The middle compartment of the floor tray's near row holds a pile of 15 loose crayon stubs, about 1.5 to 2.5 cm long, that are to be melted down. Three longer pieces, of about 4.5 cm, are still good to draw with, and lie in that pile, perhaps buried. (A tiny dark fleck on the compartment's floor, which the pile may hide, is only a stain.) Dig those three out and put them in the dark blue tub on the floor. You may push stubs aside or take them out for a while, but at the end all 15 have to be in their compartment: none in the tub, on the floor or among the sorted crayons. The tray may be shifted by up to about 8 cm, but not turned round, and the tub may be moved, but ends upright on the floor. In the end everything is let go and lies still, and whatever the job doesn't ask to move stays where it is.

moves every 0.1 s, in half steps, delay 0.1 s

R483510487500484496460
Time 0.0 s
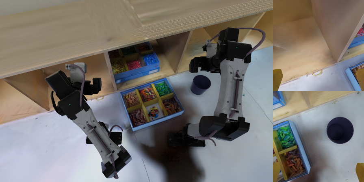C561 R577646360502590544600499497094 L440641343500555584600501500094

R467520476498470490460
R455530470495458488460
R451526472499452486462
R453532474497450486475
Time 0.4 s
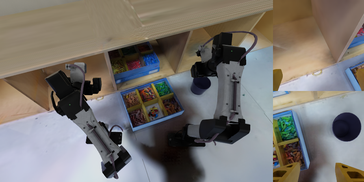C561 R572651356499592539599496512034 L440641343500555584600501500094

R453536474495450484493
R453536474495450484500
R455536474495450484500
R457536476495450486500
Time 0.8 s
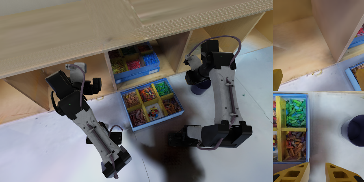C561 R564659351494594533592492538018 L440641343500555584600501500094

R457536476495450486500
R455538476495450486500
R455536476495452486500
R455542478493452486500
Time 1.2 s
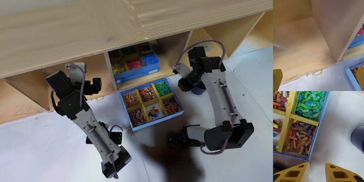C561 R556667346493597524578490562018 L440641343500555584600501500094

R455548480491452486500
R457548478489452486500
R457546478489452486500
R457546478489452486500
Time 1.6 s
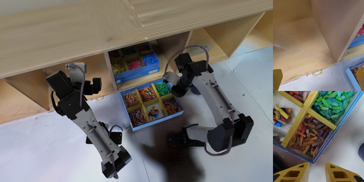C561 R549676341494599516558491581018 L440641343500555584600501500094

R457546478491452486500
R457546478491452486500
R457546478491452488500
R457546478489452488500
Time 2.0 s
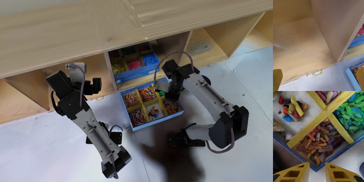C561 R541683337497600508534493594018 L440641343500555584600501500094

R459546478489452488500
R463546482489452486500
R467546486491452486500
R474548493495454488500
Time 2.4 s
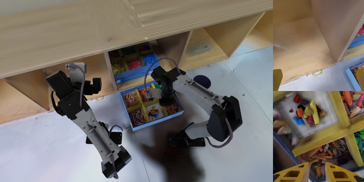C561 R535691334502600502508498600018 L440641343500555584600501500094

R480548497499460488500
R486542499500466490500
R494528498500476492500
R496522500502478492500
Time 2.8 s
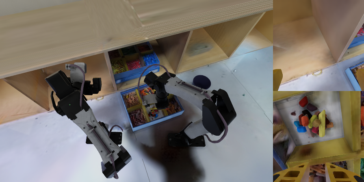C561 R532699333507600501489500599018 L440641343500555584600501500094

R496520502502480494500
R496522504502482494500
R498522504500482494500
R498520502500484494500
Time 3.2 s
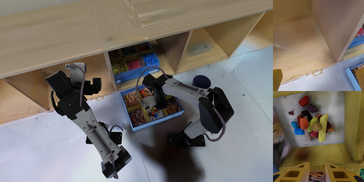C561 R532702334510599503480499598018 L440641343500555584600501500094

R498518502500484494500
R496518500502484494500
R498514500502488496500
R500508498500492496500
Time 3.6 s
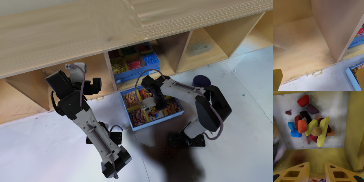C561 R532705334512599504473500596018 L440641343500555584600501500094

hold
hold
hold
hold
